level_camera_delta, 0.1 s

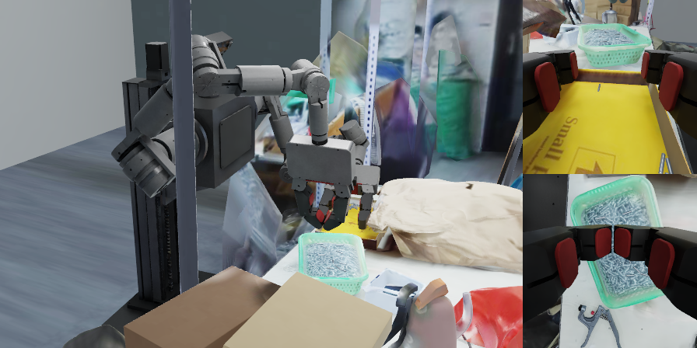R 180 742 1604, 11 96 27, 92 0 -38, 3. L 260 815 1803, -26 27 -93, -96 4 28, 106. Base. Head 0 30. Camera 884, 0 34 94, 100 0 0

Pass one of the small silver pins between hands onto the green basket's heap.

R500500500500500500499 L508502496496499501500 B500500500
